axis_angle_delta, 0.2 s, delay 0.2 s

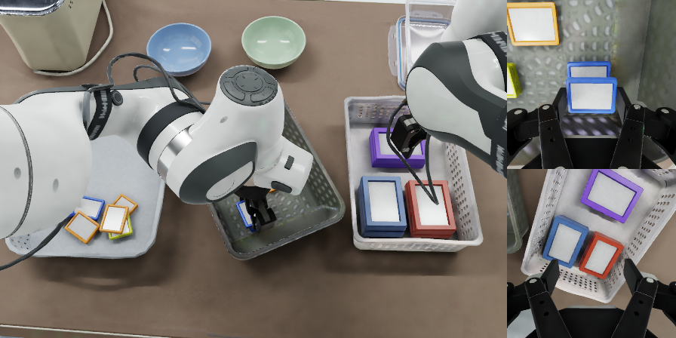R 453 -238 170, 0 -1 -100, 47 -88 0, 77. L 374 36 43, -2 0 -100, -89 -46 2, 57. Camera 11 -2 858, 48 4 -88, 8 -100 -1

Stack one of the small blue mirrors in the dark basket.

right position: 0.0 0.0 0.0; rotation: -0.85 0.01 0.53 0.1
left position: 0.9 -0.9 -1.4; rotation: 0.31 -0.91 0.29 1.6; gripper: 4.2
